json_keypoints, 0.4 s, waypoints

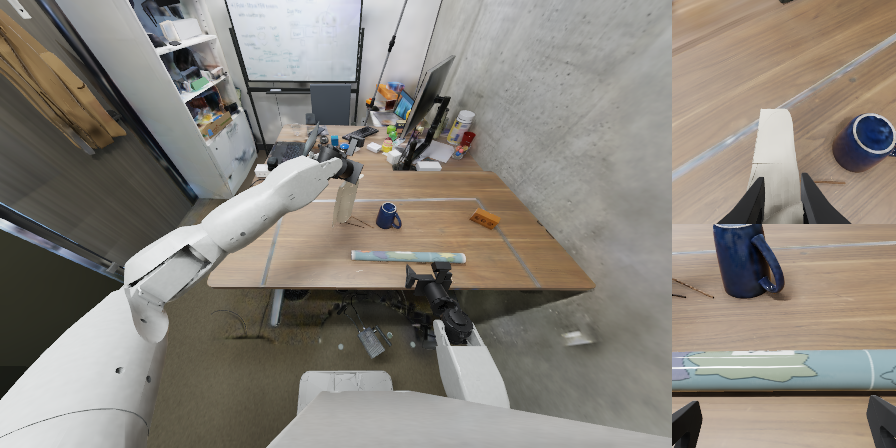R 453 -241 94, 94 1 -34, 0 -100 -3, 89. L 728 -12 288, 63 -43 -64, -56 -83 0, 20. Camera 159 60 699, 63 -1 -78, 0 -100 0
{"right": {"points": [340.7, -241.9, 135.0, 453.5, -186.2, 95.7, 453.4, -295.4, 92.6]}, "left": {"points": [652.3, 39.8, 365.0, 717.2, -28.6, 288.2, 739.5, 4.2, 288.0]}}

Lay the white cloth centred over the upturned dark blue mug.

{"right": {"points": [342.6, -241.9, 136.4, 455.5, -186.3, 97.3, 455.4, -295.5, 94.1]}, "left": {"points": [688.6, -63.2, 342.9, 757.3, -123.4, 264.4, 768.7, -106.9, 264.3]}}
